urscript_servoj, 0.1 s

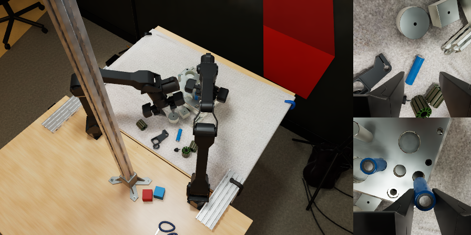R joints 30 117 111 -73 4 16, 383 -81 134, 19 3 -98, 23 -97 2, 15. L joints -49 90 72 -53 3 -95, 221 14 123, 18 -28 -94, 68 -66 33, 34. Camera -339 -418 1217, 44 30 -85, 57 -82 0
servoj([0.5160, 2.0495, 1.9372, -1.2748, 0.0704, 0.2760]) # right
rq_move(211) # right
servoj([-0.8615, 1.5665, 1.2592, -0.9239, 0.0493, -1.6583]) # left
rq_move(154) # left

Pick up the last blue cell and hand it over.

servoj([0.5076, 2.0584, 1.9376, -1.2630, 0.0608, 0.2665]) # right
rq_move(255) # right
servoj([-0.9368, 1.8065, 1.4889, -1.0956, 0.0133, -1.5175]) # left
rq_move(155) # left
